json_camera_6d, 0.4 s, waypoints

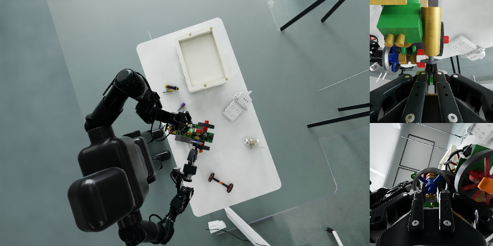R 59 124 1213, 22 -98 3, 26 9 96, 24. L 41 13 1176, 66 19 73, 23 -97 4, 7. Camera 1414, 0 -4 -100
{"right": {"position": [0.059, 0.124, 1.213], "rotation": [0.941, 0.199, -0.275, 0.262, 0.091, 0.961], "gripper": 0.024}, "left": {"position": [0.041, 0.013, 1.176], "rotation": [-0.716, -0.134, 0.685, 0.225, -0.973, 0.045], "gripper": 0.007}}

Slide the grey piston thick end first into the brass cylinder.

{"right": {"position": [0.059, 0.124, 1.213], "rotation": [0.941, 0.199, -0.274, 0.261, 0.090, 0.961], "gripper": 0.020}, "left": {"position": [0.035, 0.012, 1.180], "rotation": [-0.718, -0.132, 0.683, 0.224, -0.973, 0.047], "gripper": 0.000}}
